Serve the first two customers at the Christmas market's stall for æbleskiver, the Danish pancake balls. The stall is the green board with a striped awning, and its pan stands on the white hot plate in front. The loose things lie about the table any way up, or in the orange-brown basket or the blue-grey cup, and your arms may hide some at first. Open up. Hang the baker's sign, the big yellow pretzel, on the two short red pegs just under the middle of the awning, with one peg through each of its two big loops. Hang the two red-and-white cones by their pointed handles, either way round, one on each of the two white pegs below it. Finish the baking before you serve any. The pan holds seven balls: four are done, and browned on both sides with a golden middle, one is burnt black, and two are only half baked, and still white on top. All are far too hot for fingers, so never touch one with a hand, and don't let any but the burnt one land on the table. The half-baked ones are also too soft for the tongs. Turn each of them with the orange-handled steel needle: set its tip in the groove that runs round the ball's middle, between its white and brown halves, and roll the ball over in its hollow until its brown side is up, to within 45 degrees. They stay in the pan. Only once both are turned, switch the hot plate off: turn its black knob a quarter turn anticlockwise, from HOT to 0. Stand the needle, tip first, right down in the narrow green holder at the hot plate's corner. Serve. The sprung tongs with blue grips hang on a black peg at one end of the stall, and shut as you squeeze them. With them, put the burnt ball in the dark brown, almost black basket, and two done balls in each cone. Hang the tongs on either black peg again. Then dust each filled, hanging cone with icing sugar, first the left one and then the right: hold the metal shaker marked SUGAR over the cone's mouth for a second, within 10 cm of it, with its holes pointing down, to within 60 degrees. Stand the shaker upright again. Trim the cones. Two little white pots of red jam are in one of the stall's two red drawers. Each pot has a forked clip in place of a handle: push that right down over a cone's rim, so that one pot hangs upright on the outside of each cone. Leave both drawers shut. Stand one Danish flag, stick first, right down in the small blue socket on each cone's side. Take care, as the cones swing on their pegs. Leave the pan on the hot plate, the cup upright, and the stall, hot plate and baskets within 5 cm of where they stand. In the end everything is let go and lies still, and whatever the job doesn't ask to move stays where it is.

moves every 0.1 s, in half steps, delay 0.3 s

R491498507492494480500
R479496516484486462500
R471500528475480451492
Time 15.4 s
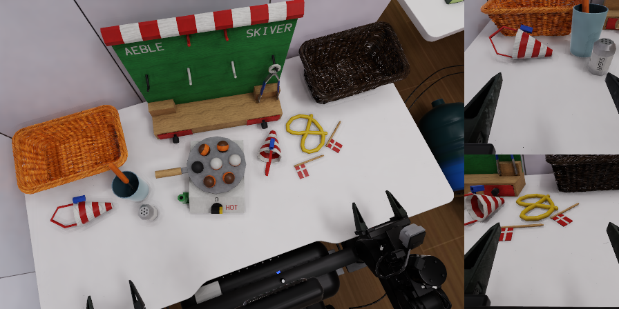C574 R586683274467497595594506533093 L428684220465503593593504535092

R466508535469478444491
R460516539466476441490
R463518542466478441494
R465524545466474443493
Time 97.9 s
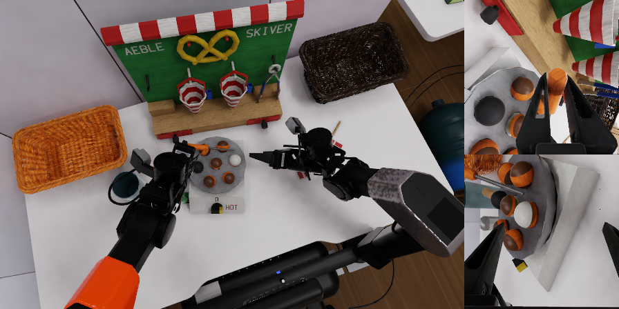C574 R516693304415545527552581529086 L470676307503557582537423553014

L500506500
L499506502
L499506502
L501504503
L501504503
L500506500
L500506500
L500506500
L500506500
L500506500
L500504500
hold
L499504502
L499504502
L500504500
L500506500
L500504500
L499504502
L499504502
L499510496502500501490
L499514491
L498524493
L496522501
L497512497
L500502494
L501500492
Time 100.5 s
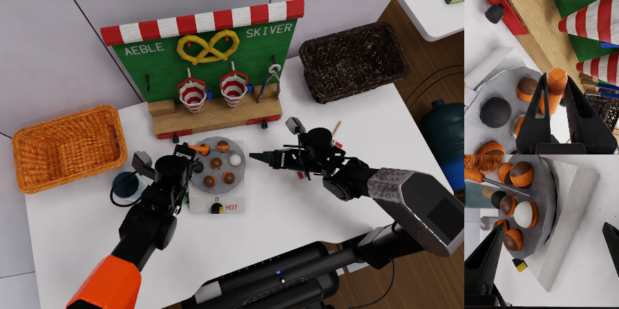C574 R516693304415545527552581529086 L470679307503557582537423552014

L501498492
L501500492
L500502494501500498490
L499502496
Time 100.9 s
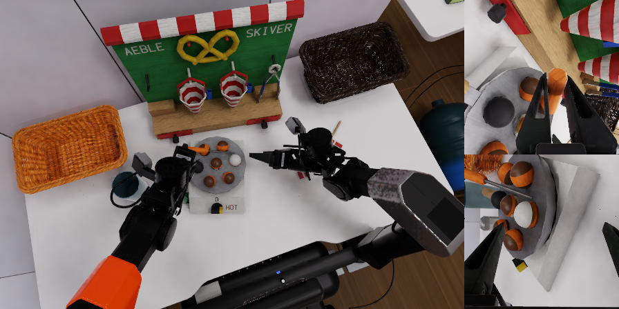C574 R516693304415545527552581529086 L469679306503557582537423552014

hold
L501496498
L501492496
L501490496
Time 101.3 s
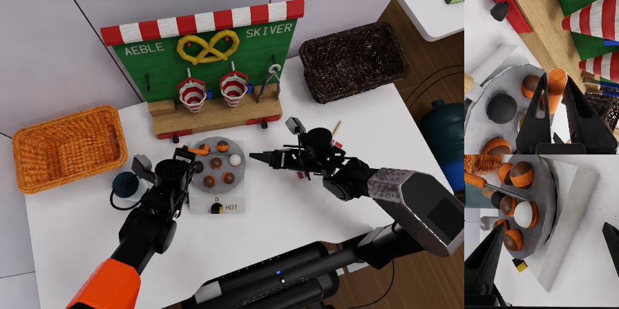C574 R516693304415545527552581529086 L469679305503557582537423552014

L501490496
L501490496
L501490496
L502490494
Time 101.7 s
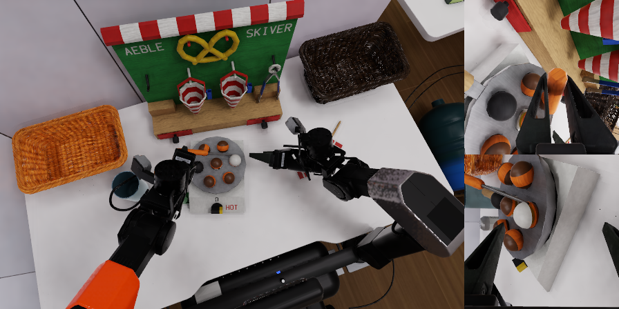C574 R516693304415545527552581529086 L469678304503557582537423552014

L502492494
L501490496
L501490496
L501490498
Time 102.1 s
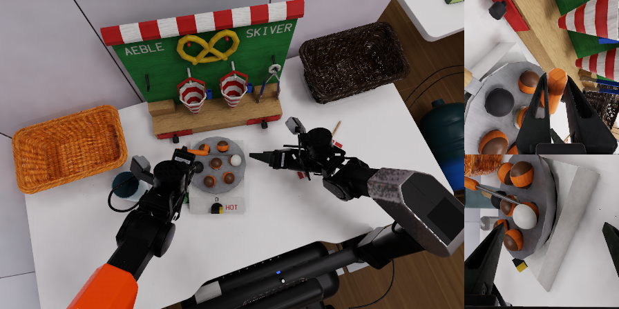C574 R516693304415545527552581529086 L470677303503557582537423552014

L501490498
L499494502
L500498506498500499490
L498504506
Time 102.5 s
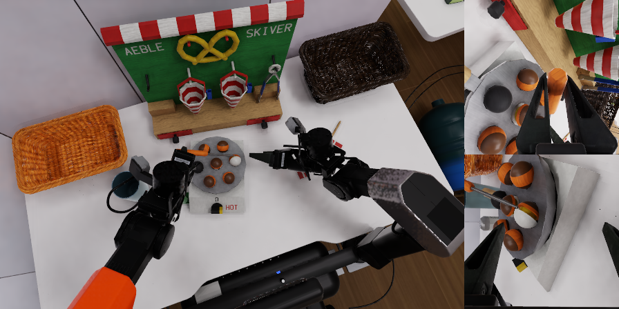C574 R516693304415545527552581529086 L470675303503557582537423552014

L497508508
L497514503
L497514501
L499510502
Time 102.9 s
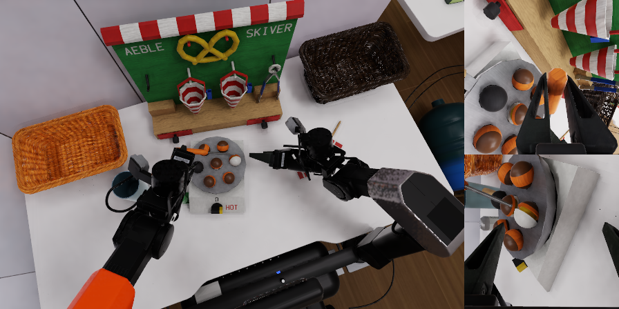C574 R516693304415545527552581529086 L470674303503557582537423552014

L499508502
L499508502
L499506502
L497506501
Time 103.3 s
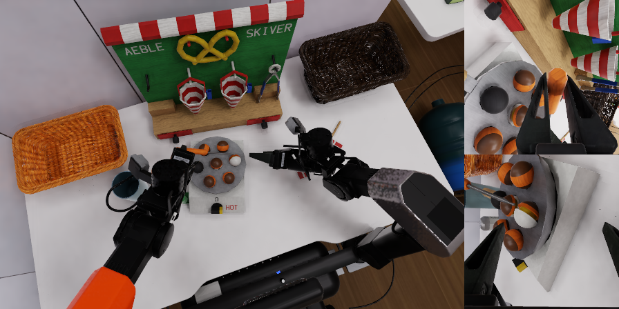C574 R516693304415545527552581529086 L470674304503557582536423552014

L497506501
L497506501
L499506502
L500506500
L500506500
L500506500
L499504502
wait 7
L501502496
L504504495
L505504493
L505502493
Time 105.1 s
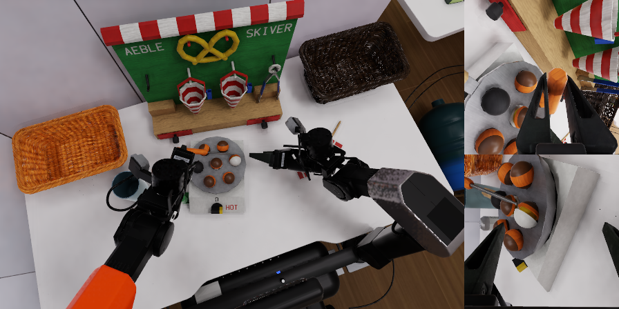C574 R516693304415545527552581529086 L469675304503557582536423552014

L503502492
L503498492
L503498492
L503496491
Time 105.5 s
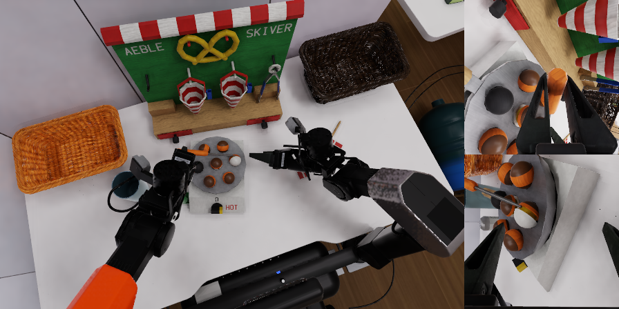C574 R516693304415545527552581529086 L470677303503557582536423553014

L502498488
L503498486
L502500484
L502500482
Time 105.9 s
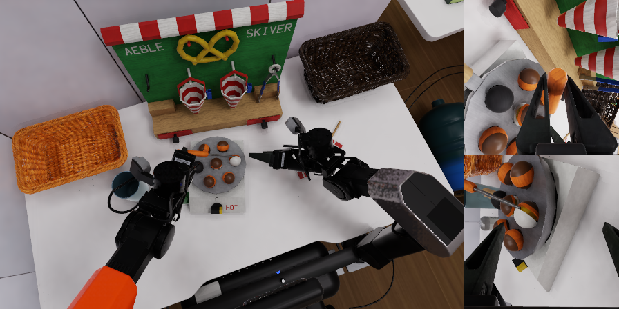C574 R516693304415545527552581529086 L470676303503557582536423552014

L502502482
L505504481
L504510482
L504512484
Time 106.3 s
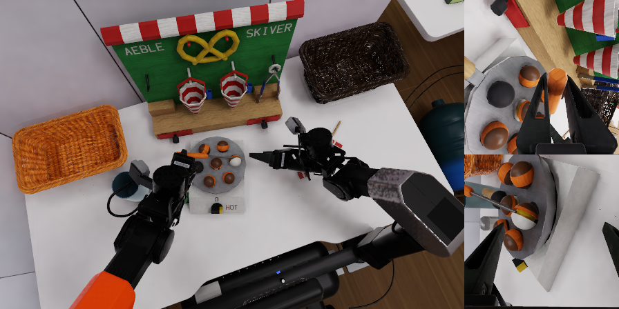C574 R516693304415545527552581529086 L470675301503556583535422552014

L502510488
L502512488
L502516490
L501520492
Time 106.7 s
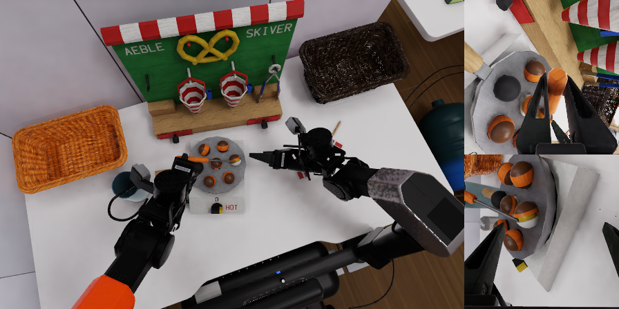C574 R516693304415545527552581529086 L470677299503556583535422552014

L502514490
L500512487
L501510485
L502506484
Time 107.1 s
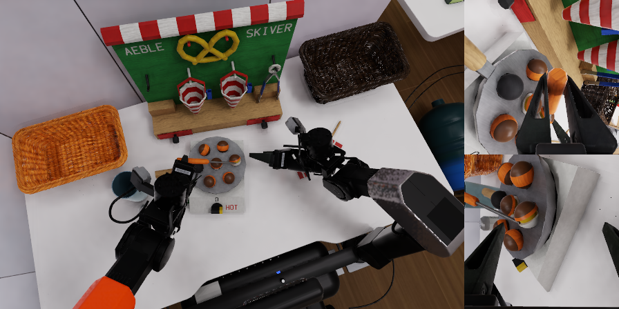C574 R516693304415545527552581529086 L470677298504555583535421551014

L502490488
L502478490
L502480494
L503486497
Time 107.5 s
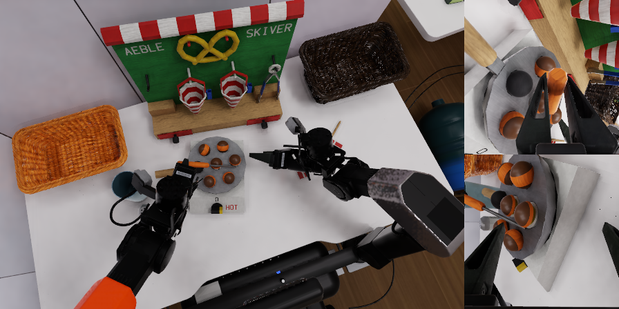C574 R516693304415545527552581529086 L470680296503557582536423553014

L501494496
L501496498
L501496498
L501496498
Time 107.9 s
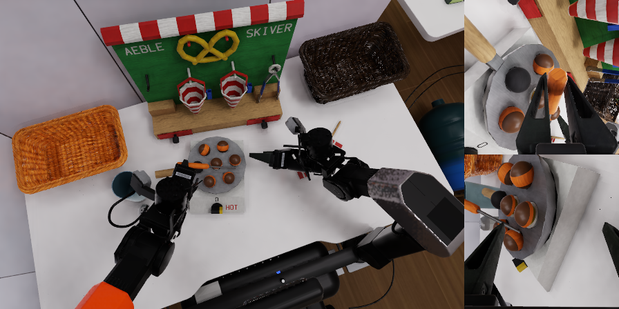C574 R516693304415545527552581529086 L470678295503558582536423553014

L501496498
L501496498
L501496498
L501496498
L501496498
L501496498
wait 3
R506494524513510488500 L501478498
R511490545525518477500 L501458498
R512476555532522471494 L495432490501502515490
R514472560536524466494 L490420479499504532490
R513468562536524464492 L491422467496508545490
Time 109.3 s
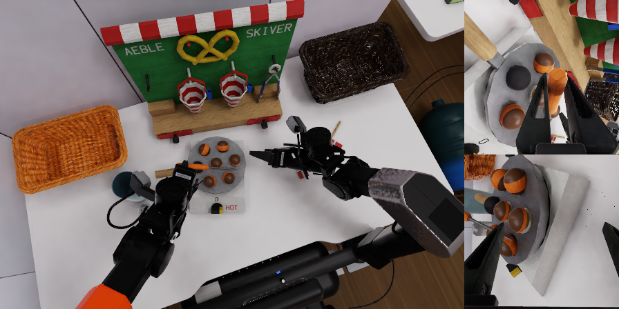C574 R517693306418548530556578529086 L470677294503559581537424554014

R515468563535522464495 L490432458493510553490
R515466563533522463487 L495452456493512555490
R517468566531524460489 L498464459495514554490
R517470566530524460494 L500478464497514554490
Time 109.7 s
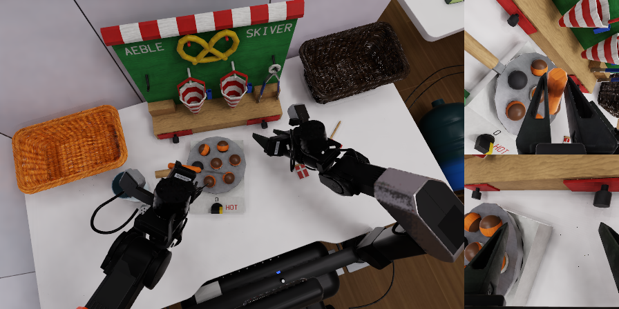C574 R521688320441555560580549534078 L467662289489560579557438554014

R518470566528524459500 L501486468498512557490
R515478552521518467500 L498498476501508556490
R509486539514514473500 L496508482505506555490
R505498521505508485500 L490516488508500543490
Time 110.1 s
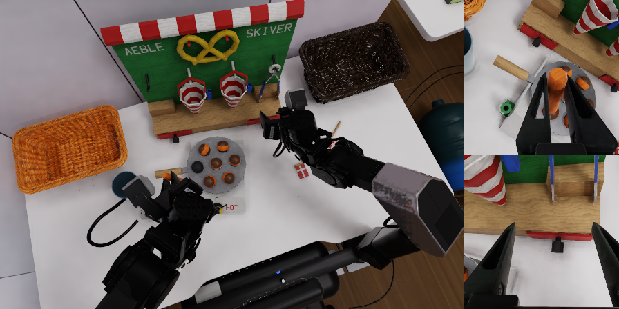C574 R526680333470550581595517525066 L465655282471554579580468550014

R497504508 L483518488510496531490
R497506501 L488510493507496515490
L496506494
hold
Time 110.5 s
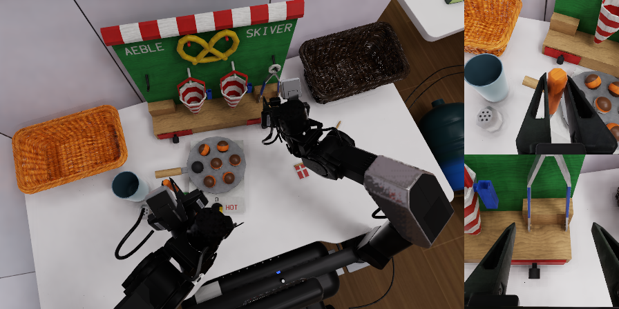C574 R529676340484546587598501517066 L463656279456537582587496549014

hold
hold
hold
hold
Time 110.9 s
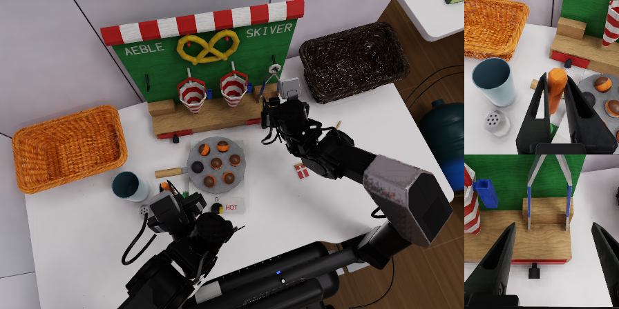C574 R528676340484546587598501517066 L462657278453534582587500550014

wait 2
L503506499
L503512497498502499490
L504516495
L501512496
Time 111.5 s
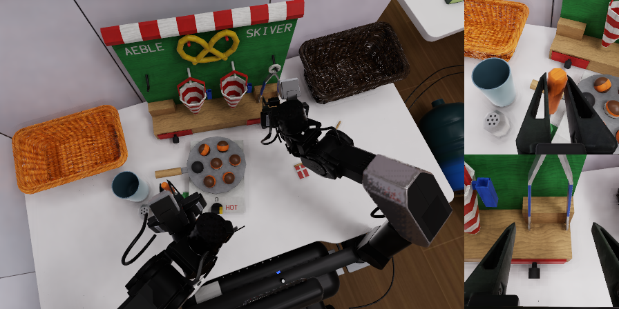C574 R528677340485547587598500517066 L462657278453534582587499550014

L501512498
L500516500
L498518499
L498516499
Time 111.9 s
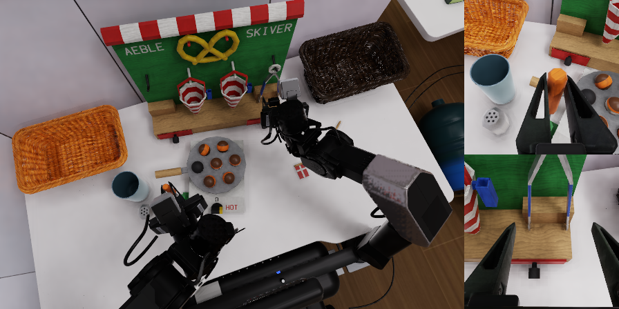C574 R528677340485547587598500517066 L463659277454534582587500549014

L498516499
L499516502
L499516502
L497518501
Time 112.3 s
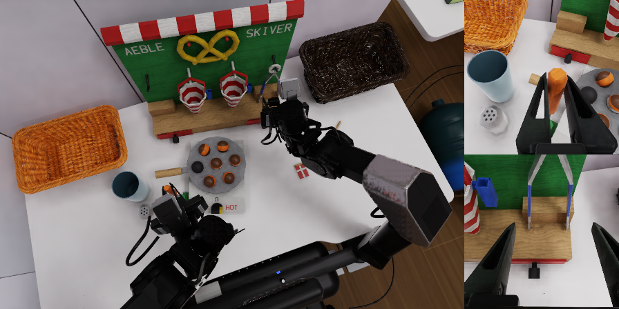C574 R528677340485547587598500517066 L463661277454534582587499549014

L497520501497500503490
L497520501
L499514502
L497516501
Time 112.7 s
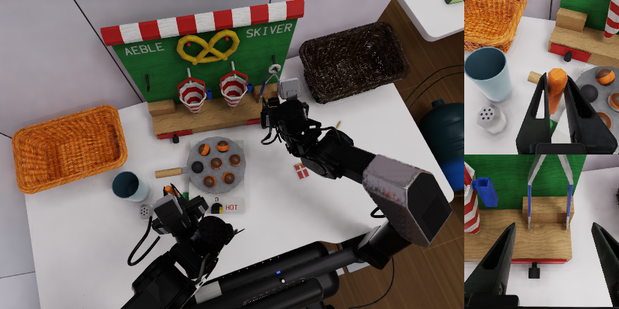C574 R528677340485547587598500517066 L463664277454534582587499549014

L499518502
L497518501
L497518501
L497520501
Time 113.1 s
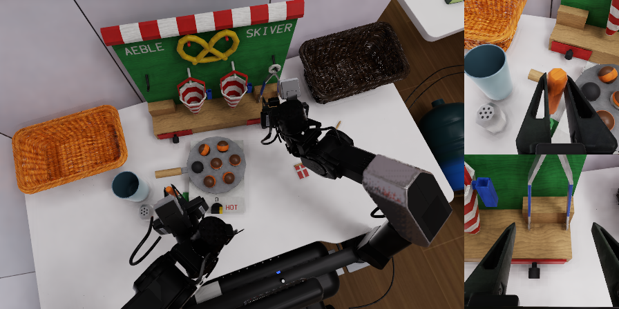C574 R528677340485547587598500517066 L463666277454534582587499549014

L499520502
L499520502
L499520502
L497520501
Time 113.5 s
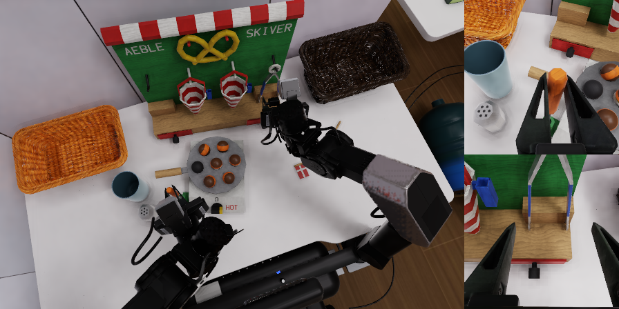C574 R528677340485547587598500517066 L463668277454534582587499549014

L497520501
L497522501
L499520502
L499520502
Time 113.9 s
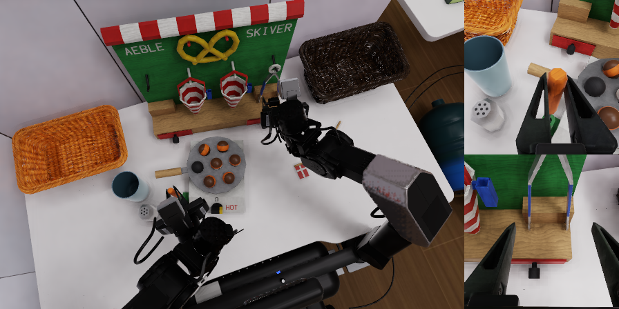C574 R528677340485547587598500517066 L463671277454534582587499549014

L499520502
L498520499
L498520499
L497520501
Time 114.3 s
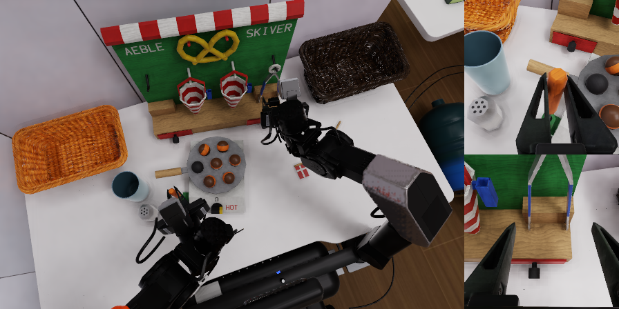C574 R528677340485547587598500517066 L463674277454534582587499549014

L497520501
L497516501
L500500500500500500490
hold
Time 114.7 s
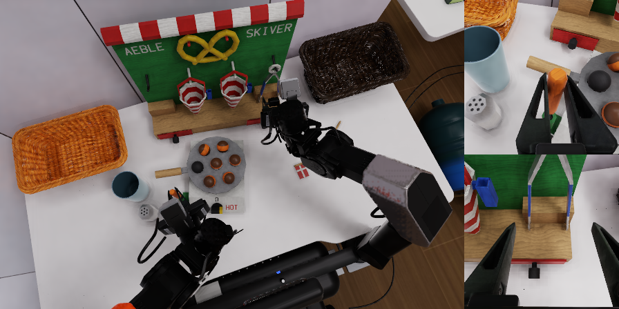C574 R528677340485547587598500517066 L463676277454533582587498549014

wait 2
L498504499500500500520
L498504499500500500520
L500502500499500502515
hold
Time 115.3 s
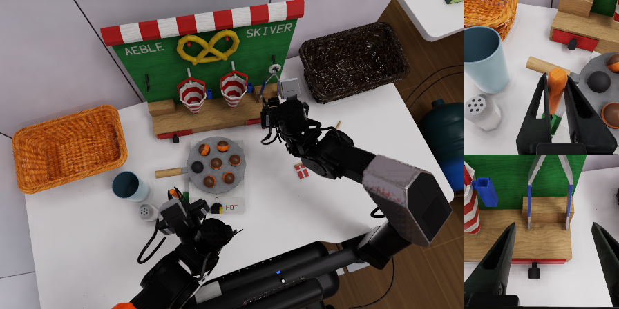C574 R528677340485547587598500517066 L463676277454533583587498549015

hold
hold
hold
L506496489
